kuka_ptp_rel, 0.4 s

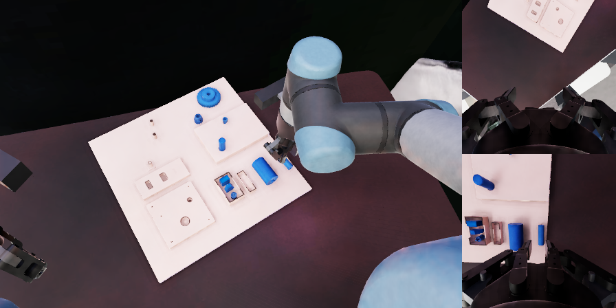R joints -191 -78 120 -132 -90 -32, 494 -209 69, 0 0 -100, 35 -94 0, 27. L joints -204 -116 117 -89 -91 19, 328 248 289, -3 0 -100, -68 -74 2, 85. Camera 154 2 753, 47 -11 -88, -23 -97 0

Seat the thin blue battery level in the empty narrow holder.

R: PTP_REL {A1 0.05, A2 0.99, A3 0.06, A4 -1.05, A5 0.00, A6 0.05}
